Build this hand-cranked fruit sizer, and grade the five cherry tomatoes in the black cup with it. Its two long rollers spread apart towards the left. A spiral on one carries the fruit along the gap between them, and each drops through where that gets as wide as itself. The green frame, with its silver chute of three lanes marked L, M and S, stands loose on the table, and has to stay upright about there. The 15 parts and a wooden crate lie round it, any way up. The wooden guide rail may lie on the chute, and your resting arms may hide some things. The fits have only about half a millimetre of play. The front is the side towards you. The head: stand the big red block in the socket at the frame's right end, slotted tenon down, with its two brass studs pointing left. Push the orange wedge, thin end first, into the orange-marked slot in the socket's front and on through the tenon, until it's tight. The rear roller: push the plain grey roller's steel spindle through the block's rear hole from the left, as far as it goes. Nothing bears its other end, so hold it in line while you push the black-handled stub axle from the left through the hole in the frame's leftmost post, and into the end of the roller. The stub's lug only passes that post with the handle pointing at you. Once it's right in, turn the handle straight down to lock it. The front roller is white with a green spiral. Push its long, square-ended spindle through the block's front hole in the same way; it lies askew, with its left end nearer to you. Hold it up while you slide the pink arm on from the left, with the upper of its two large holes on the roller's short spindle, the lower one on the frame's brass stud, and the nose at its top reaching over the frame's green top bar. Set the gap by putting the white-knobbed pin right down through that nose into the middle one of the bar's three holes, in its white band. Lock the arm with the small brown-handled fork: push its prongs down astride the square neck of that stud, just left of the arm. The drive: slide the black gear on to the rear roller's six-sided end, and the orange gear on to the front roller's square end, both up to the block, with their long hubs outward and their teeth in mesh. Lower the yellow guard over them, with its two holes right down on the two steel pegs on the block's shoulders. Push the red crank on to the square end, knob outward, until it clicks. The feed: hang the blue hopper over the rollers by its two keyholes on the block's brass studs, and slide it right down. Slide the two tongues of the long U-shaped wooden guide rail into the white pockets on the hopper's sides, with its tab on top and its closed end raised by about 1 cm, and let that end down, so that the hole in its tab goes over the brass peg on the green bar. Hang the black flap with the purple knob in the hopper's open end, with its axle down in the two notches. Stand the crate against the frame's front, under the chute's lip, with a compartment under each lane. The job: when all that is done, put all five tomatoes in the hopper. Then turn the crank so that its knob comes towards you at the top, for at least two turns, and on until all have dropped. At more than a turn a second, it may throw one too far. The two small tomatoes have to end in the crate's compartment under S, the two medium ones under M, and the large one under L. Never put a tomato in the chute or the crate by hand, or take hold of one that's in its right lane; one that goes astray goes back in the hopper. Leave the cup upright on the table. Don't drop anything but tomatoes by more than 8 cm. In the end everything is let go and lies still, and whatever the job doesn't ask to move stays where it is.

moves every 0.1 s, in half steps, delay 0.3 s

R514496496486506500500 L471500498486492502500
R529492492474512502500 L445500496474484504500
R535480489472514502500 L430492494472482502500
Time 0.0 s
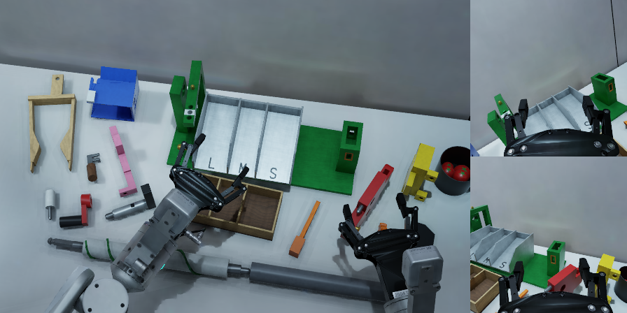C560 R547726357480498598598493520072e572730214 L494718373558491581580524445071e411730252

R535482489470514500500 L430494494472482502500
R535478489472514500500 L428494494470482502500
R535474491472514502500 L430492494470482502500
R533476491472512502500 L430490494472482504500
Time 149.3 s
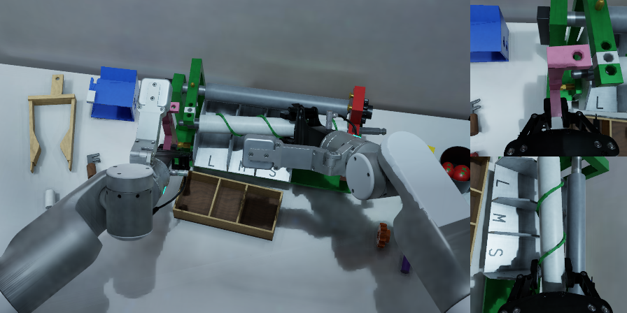C560 R518733394459565564501430571033e577687278 L471745390509571570600495492012e406700290

L504498499
hold
hold
hold
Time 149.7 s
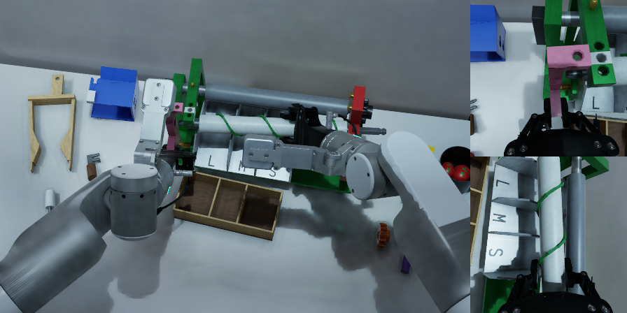C560 R518733394459565564501430571033e577687278 L472745390509571570600495492012e407700290

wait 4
L502500500
hold
R500500502 L504500501
L504500501
L504500501
R500500500500500498490 L502498502
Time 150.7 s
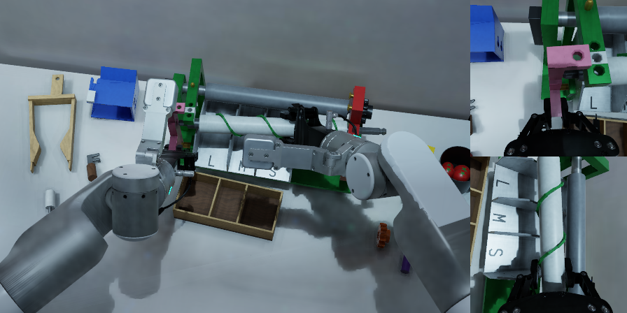C560 R518733394459565564501430571033e577687278 L473745390510571570599495491012e407700291

L502498500
R500498498500498500490 L504498497
L506500497
R500498500 L508502497
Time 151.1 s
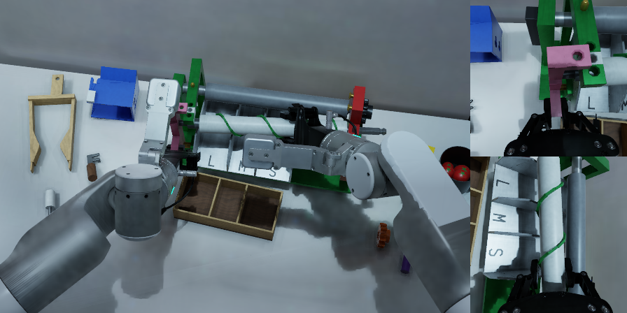C560 R518733394459565564501430571033e577687278 L474745390510571570600495491012e408700291

R500498502500502502490 L510502499
L510502501
R500500502500502498490 L506502501
L505502503
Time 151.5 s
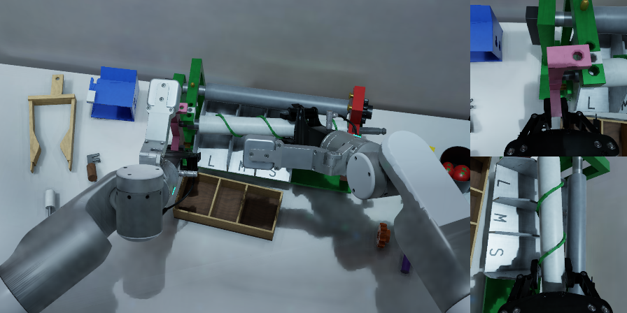C560 R518733394459565564501430571033e577687278 L474745390509571570600495492012e408700291

L502500502
R500500500
hold
L500500498
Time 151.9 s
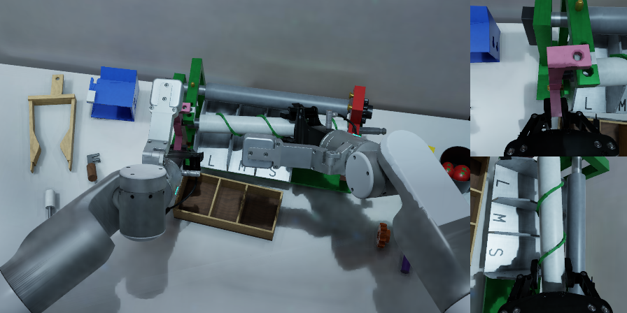C560 R518733394459565564501430571033e577687278 L475745390509571570600495492012e409700291

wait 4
R500500500500498500514
R500500500500500500509
R508488489500500500507
R510476474
R519468465
R518466461
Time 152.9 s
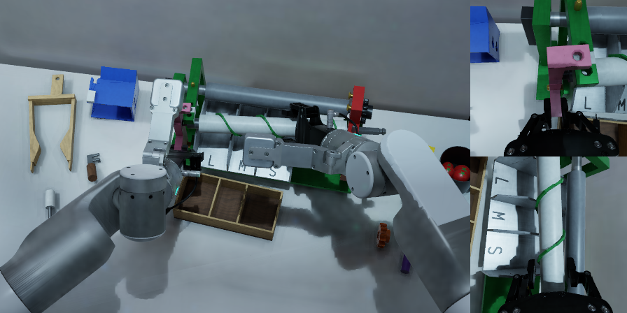C560 R519733394460565565501430571041e578686278 L475744390510571570600495492012e409700291

R510480474
R501494490
R493502497
R495504497
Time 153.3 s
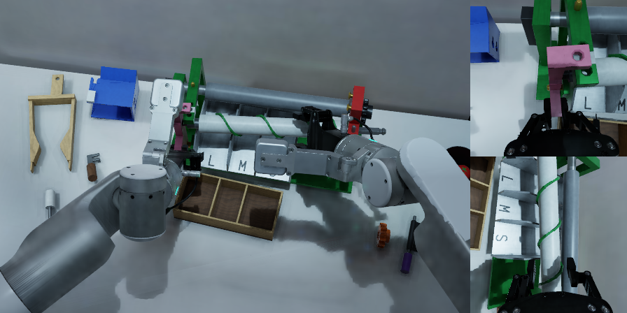C560 R523726388460565565501429571041e585685274 L475744390510571570600495492012e409700291

R495504497
R495502497
R495502497
R496502499
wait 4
L506500499
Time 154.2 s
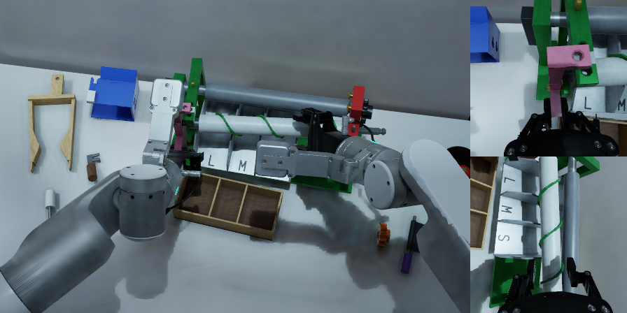C560 R522726387460565564501430571041e585685274 L475744390510571570600495492012e409700291

L510500501
L514498500
L514498500
L510500501
L506500501
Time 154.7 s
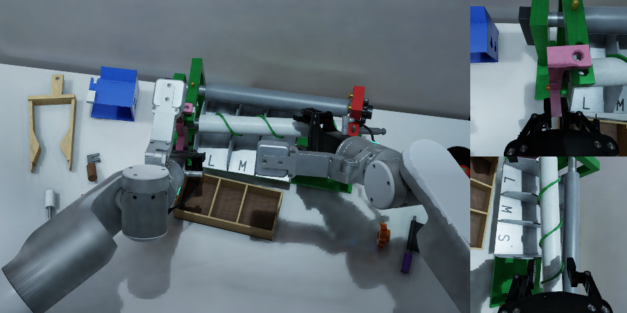C560 R522727387460565564501430571041e585685274 L476744390509571570600495492012e409700291

L504500501
L504500501
L504498501
L504500501
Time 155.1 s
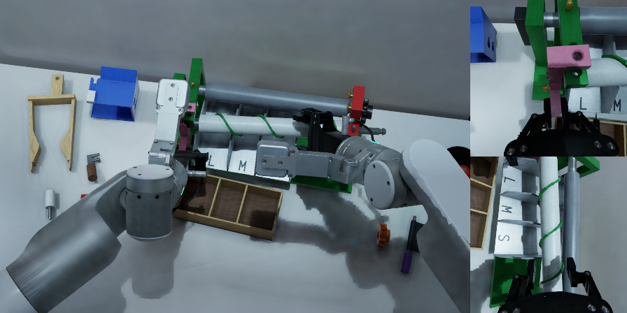C560 R522727387460565564501430571041e585685274 L477744390509571570600495492012e410700292

L504500501
L504500501
L504500501
L504500501
L504500499
L504500499
L504500501
L504500501500502498514
L504500499500502498509
L493482483500500500507
L481466468
L457466470505498503540
L438476477507498503540
L450490487505498503540
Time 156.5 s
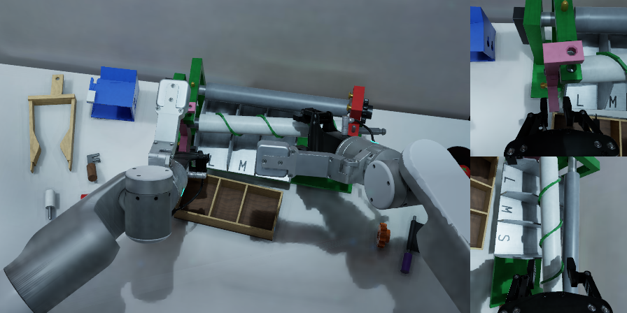C560 R522727387460565564501430571041e585685274 L477742387510571570599495491020e408700291

L450494503505500503521
L438496515507500505509
L438500515507498505500
L456500533507498503500
